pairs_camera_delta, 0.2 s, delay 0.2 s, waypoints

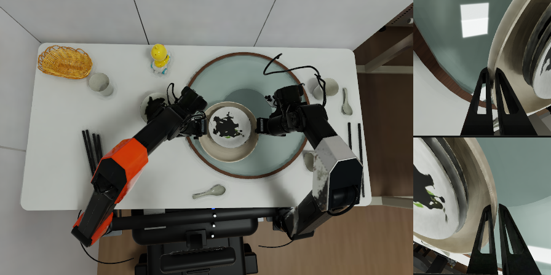R 177 -18 830, -44 15 88, 90 9 43, 5. L -27 -15 821, 35 17 92, 93 -9 -34, 6. Camera 853, 5 -17 -98

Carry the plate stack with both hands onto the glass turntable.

R: position x=-1 y=+2 z=+0 rotation rx=-1.1 ry=-0.1 rz=-0.3 grip=+15 | L: position x=+0 y=-2 z=+0 rotation rx=+0.2 ry=-0.4 rz=+0.6 grip=+15
